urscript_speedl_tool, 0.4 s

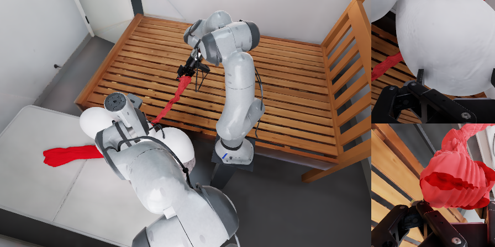R -34 947 897, -56 72 -40, -60 -69 -41, 58. L -259 811 483, -11 94 32, -94 0 -33, 87. Camera 1290, 0 86 51, 100 0 0

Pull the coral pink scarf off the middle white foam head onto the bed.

speedl(in_tool([0.066, -0.002, -0.245, -0.07, -0.32, -0.50]), a=5) # right
rq_move(203) # right
speedl(in_tool([0.000, 0.000, 0.000, 0.00, 0.00, 0.00]), a=5) # left
rq_move(1) # left
